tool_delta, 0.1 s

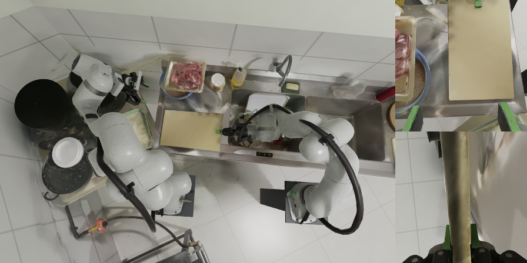R 122 1410 313, -99 16 6, 16 99 -2, 19. L -245 1098 428, 62 78 -7, -10 -1 -99, 80. Camera 1473, 0 98 22, 100 0 0

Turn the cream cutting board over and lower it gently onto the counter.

R500500500500500500484 L500500500500500500501
